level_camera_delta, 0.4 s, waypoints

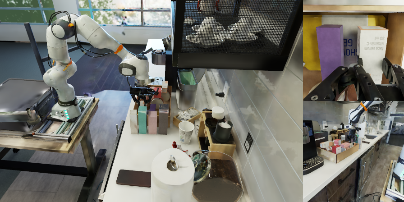R -62 764 1089, -1 100 0, -99 -1 11, 35. Camera 862, 0 55 83, 100 0 0

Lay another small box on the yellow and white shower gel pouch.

R508516497500498499465
